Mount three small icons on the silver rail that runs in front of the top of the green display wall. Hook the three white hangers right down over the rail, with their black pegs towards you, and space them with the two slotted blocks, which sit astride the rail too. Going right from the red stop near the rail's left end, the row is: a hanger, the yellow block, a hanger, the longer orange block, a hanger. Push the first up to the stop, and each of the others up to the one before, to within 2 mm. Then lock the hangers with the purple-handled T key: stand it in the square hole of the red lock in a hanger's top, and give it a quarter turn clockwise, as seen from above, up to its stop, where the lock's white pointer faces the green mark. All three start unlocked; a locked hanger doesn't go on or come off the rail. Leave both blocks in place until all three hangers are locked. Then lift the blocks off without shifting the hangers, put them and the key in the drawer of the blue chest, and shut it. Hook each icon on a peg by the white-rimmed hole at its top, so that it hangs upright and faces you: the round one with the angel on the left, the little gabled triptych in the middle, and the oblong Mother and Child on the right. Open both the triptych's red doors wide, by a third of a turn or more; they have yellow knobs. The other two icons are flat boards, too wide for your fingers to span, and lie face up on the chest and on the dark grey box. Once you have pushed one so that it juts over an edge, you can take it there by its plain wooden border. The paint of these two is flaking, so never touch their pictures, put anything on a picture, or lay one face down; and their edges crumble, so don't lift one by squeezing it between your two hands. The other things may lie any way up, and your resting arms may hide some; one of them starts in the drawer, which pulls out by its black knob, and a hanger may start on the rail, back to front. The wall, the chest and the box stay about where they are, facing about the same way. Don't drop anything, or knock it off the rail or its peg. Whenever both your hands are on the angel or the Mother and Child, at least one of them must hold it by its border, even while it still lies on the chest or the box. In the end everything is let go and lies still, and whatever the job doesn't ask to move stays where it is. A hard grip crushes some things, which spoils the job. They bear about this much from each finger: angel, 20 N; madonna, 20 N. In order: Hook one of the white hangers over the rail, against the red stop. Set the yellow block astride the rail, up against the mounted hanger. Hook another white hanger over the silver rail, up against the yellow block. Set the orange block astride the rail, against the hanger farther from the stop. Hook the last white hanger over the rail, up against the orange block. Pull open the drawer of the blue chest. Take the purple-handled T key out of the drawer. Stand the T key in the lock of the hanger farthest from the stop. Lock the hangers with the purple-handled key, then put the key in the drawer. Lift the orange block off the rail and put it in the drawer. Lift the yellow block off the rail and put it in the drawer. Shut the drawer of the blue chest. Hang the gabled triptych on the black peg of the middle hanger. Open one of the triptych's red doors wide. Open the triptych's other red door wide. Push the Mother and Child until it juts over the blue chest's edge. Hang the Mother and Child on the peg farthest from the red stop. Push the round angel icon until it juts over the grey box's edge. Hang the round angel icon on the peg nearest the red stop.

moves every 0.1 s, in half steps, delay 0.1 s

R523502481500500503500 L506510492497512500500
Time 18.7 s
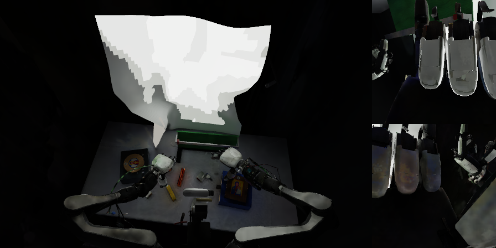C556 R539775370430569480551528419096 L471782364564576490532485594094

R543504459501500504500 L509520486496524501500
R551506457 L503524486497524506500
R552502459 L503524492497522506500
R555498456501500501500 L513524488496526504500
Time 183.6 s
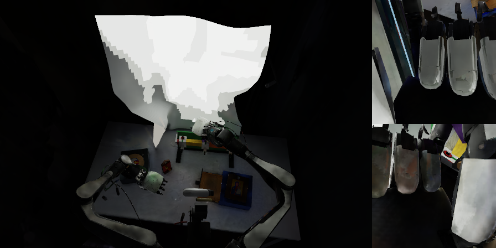C556 R522762407489598485565496424015 L450797348482586452596504471032

R492498494503534497490
R493498496503534497490
R494498497503536497490
R496498498501538499490
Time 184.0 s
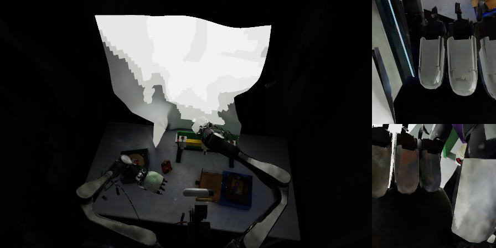C556 R522762407486599490542497409015 L450797348482586452596504471032

R496498498501538499490
R494498497501538499490
R493498496501538499490
R493498496501538499490
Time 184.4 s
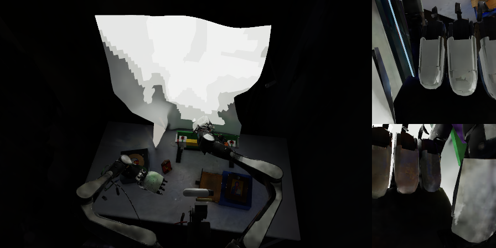C556 R522762407485599495519498402015 L450797348482586452596504471032

R494498497500540500490
R493498498500540500490
R493498498503540500490
R494498497501540501490
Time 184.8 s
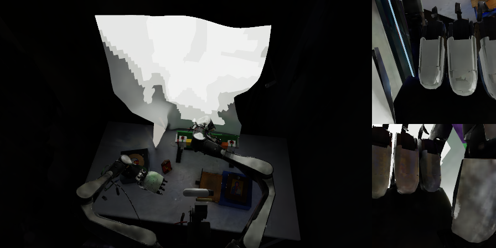C556 R522762407484599501488499401015 L450797348482586452596504471032

R494498497500540500490
R496498498500542500490
R494498500500524500490
R494498500500508500490
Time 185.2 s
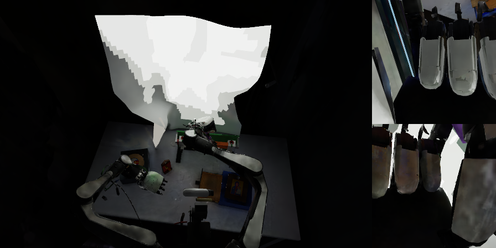C556 R522762406485599506463500407015 L450797348482586452596504471032

R494498500
R494498500
R494498500
R494498500
R496498498
R497498500
R497498500
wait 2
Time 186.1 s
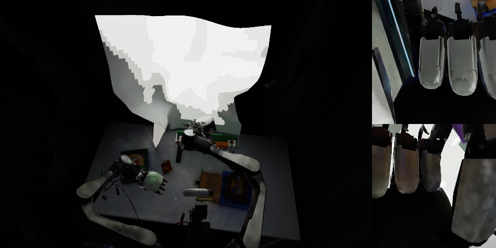C556 R522762406485599506460500408015 L450797348482586452596504471032

R499498501500490500490
R499496501500480500490
R503496503500474500490
R503496503500472500490
R503494503501482499490
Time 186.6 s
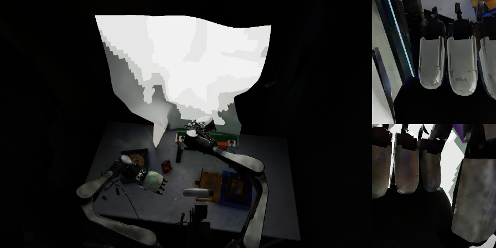C556 R522762406485599504469499405015 L450797348482586452596504471032

R504488502501494499490
R501486501
R501484501
R504486502
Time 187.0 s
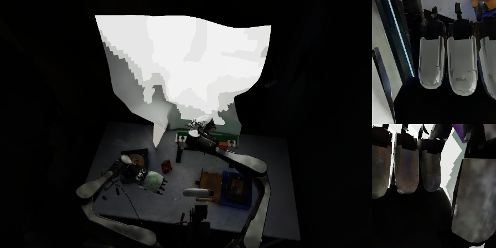C556 R521759407483599504476500403015 L450797348482586452596504471032

R508488500
R510494502
R510500502
R508504500
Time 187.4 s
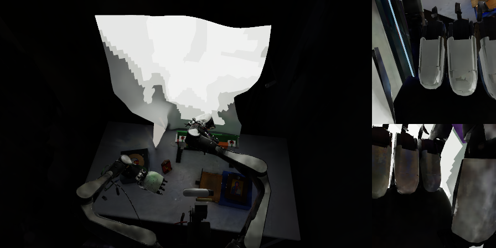C556 R521757407483598504476500403015 L450797348482586452596504471032

R510504499
R510502499
R508502500
R506502500
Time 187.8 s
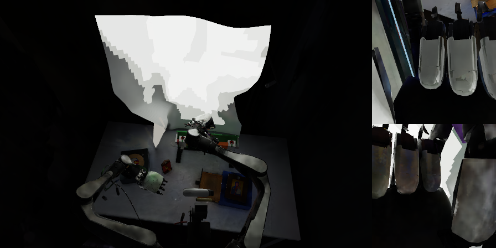C556 R521757407484599504477500403015 L450797348482586452596504471032

R504502502
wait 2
R499484499500492500490
R497466500500484500490
R490462504500472503490
R480466505501464504490
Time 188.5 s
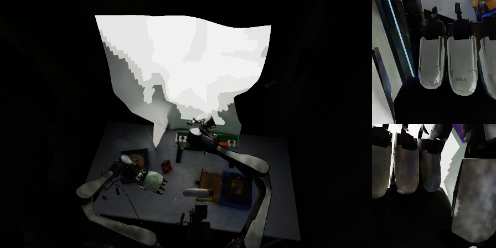C556 R522754407485599501484499401015 L450797348482586452596504471032

R476478504501460504490
R476482504501460504490
R472484505501460504490
R470486506501460504490
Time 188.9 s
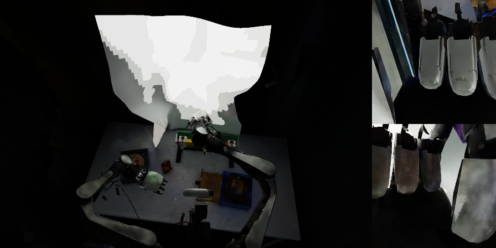C556 R517750407484599496511498401015 L450797348482586452596504471032

R464490506501460504490
R464490506501460504490
R463492508501460504490
R462494509501462504490
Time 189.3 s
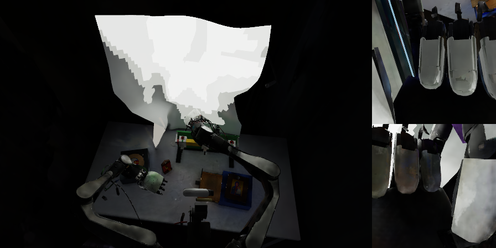C556 R512749408485599491536497407015 L450797348482586452596504471032

R462498512501464504490
R463500513501464504490
R464504512501464504490
R466506510498464504490
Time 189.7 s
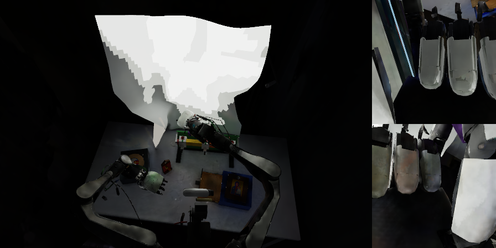C556 R503749408488598487564498423015 L450797348482586452596504471032

R467510512498464504490
R469510513500466503490
R471512513500466503490
R474514511499468501490
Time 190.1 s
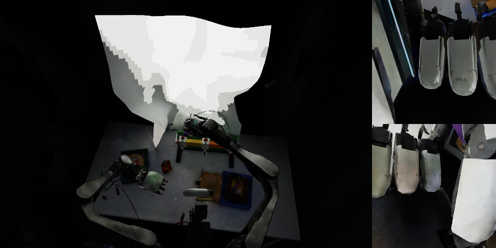C556 R496751409491598483583499444015 L450797348482586452596504471032

R487510510499484501490
R493510507499486501490
R490510504499478501490
R489512503497478500490
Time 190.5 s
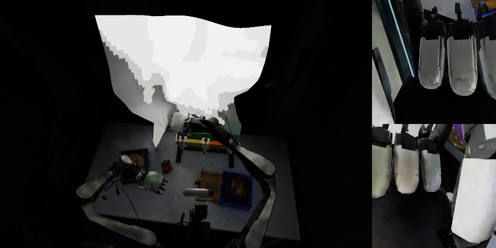C556 R493752411492598482590500457015 L450797348482586452596504471032

R494510506499488499490
R494510503499486499490
R490512501499480501490
R492516500497478500490
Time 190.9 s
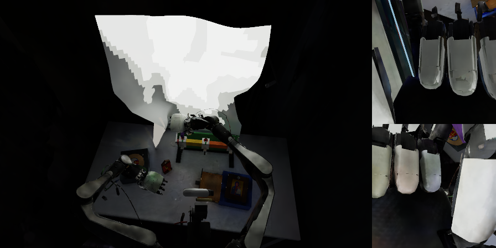C556 R491754411495598481596500472015 L450797348482586452596504471032

R497512503499486499490
R500506503
hold
hold
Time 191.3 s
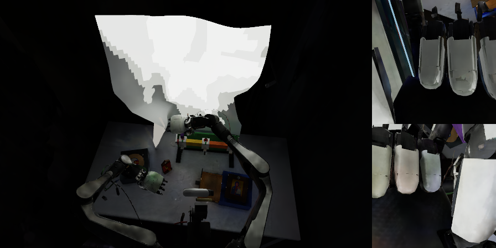C556 R491756411497598480598499480015 L450797348482586452596504471032

hold
hold
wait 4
R500508500496500501490
R499516501493498501490
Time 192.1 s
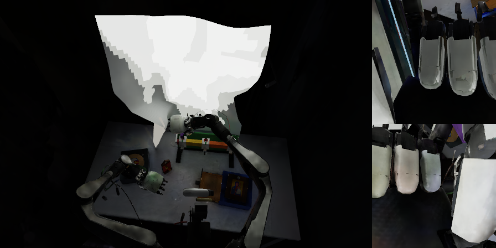C556 R490756411496598480598500480015 L450797348482586452596504471032

R503520503
R504520502
R503516500
R501516499
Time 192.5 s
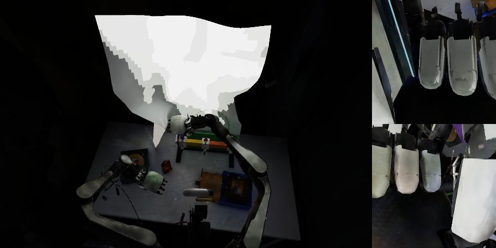C556 R490759411496597477598499481015 L450797348482586452596504471032

R501516499
R501518499
R503516500
R504514502
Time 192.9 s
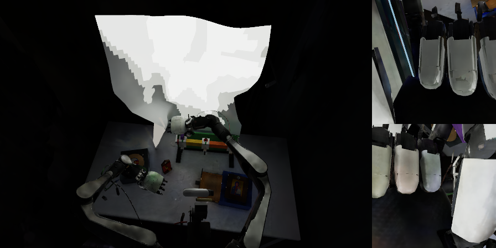C556 R490760411495597476598501481015 L450797348482586452596504471032

R504514502
R504514502
R504514502
R504514502
R504514502
R504514502
R504514502
R506514500
R506514500
R506514500
R506512500
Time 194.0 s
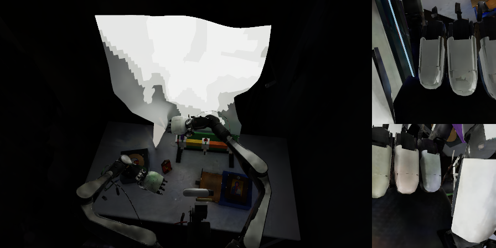C556 R490762411495597476598500481015 L450797348482586452596504471032

hold
hold
R500498500501512499490
R497498500501522499490
R494498500504526499490
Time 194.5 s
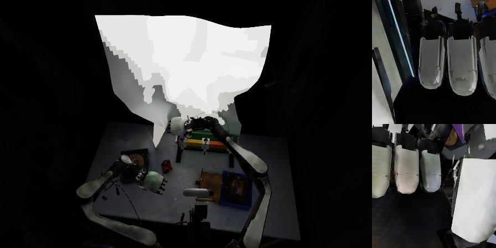C556 R490762411495597477597499475015 L450797348482586452596504471032

R493498498506526500490
R494498500506528500490
R494498497506532500490
R490498496506532500490
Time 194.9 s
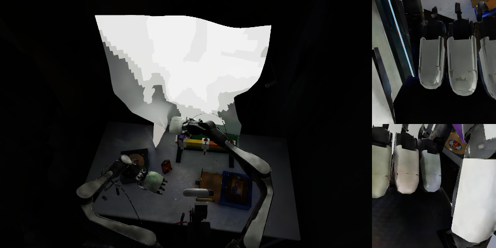C556 R490762411492597479589498455015 L450797348482586452596504471032

R487498493506528500490
R487498493504528502490
R487498493503526500490
R489500491503528497490
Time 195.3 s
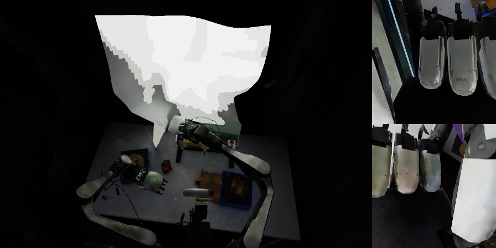C556 R491762411487598484575499434015 L450797348482586452596504471032

R489500491503532497490
R490500493503532497490
R490500496501532499490
R490500496501534499490
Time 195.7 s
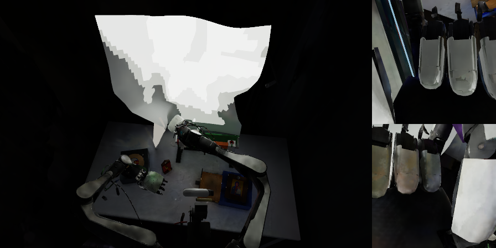C556 R491762410485598489556499417015 L450797348482586452596504471032

R490500496503536500490
R490500496503536500490
R490500496501536499490
R492500497500536500490
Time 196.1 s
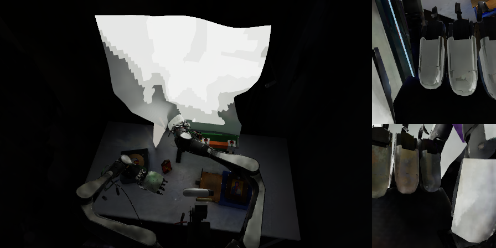C556 R491762410483598495532501405015 L450797348482586452596504471032

R492500497500536500490
R492500497501538501490
R492500497501538501490
R492500497501538501490
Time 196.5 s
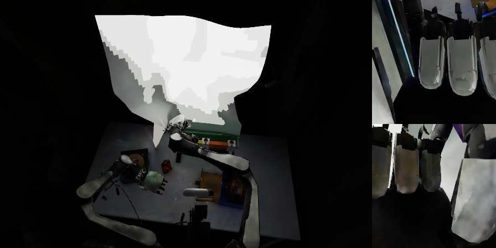C556 R491762410483599500510502401015 L450797348482586452596504471032

R492500497500538503490
R493500498500538503490
R493500498500540503490
R493500498501540501490
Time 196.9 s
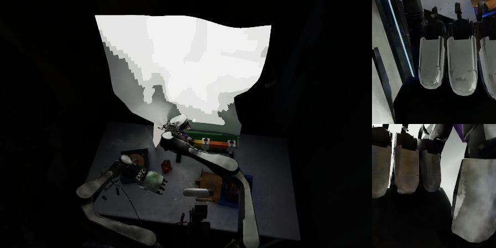C556 R491762409483598506480503402015 L450797348482586452596504471032

R493500498503540503490
R493500498500524503490
R493500498500510503490
R492500500
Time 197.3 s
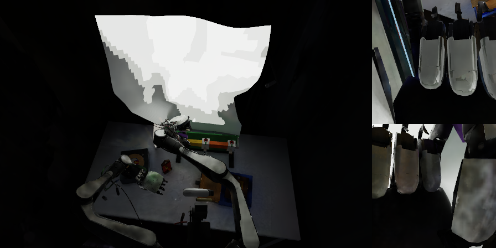C556 R491762409486598510461504408015 L450797348482586452596504471032

R492500500
R493500501
R493500501
R494500500
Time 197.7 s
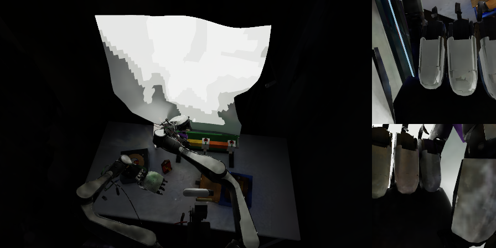C556 R491762409486598511460504408015 L450797348482586452596504471032

R494500500
R496500501
R496500501
R496500501
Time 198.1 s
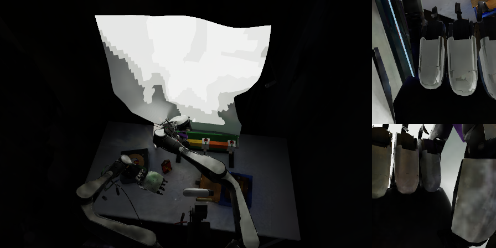C556 R491762409485598511459504409015 L450797348482586452596504471032

R496502501
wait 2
R498498504499482501490
R498496507499466501490
R500490508500474500490
R501484507501488499490
R501480504503496497490
